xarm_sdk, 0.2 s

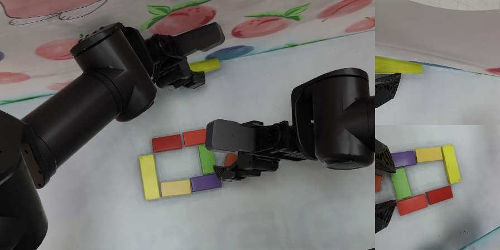R 291 -41 52, 13 43 -89, 96 -29 0, 47. L 481 -37 49, 16 -43 -89, -98 -18 -9, 30. Camera 177 45 1011, 19 -4 -98, -20 -98 0
right.set_servo_cartesian([291.1, -41.3, 52.2, 179.8, -26.7, 73.5])
right.set_gripper_position(422)
left.set_servo_cartesian([480.7, -36.9, 49.4, -174.3, -26.8, -82.0])
left.set_gripper_position(272)

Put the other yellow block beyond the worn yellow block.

right.set_servo_cartesian([285.0, -52.3, 54.4, 179.7, -26.7, 71.7])
right.set_gripper_position(434)
left.set_servo_cartesian([479.8, -35.2, 50.4, -174.3, -26.8, -81.0])
left.set_gripper_position(0)
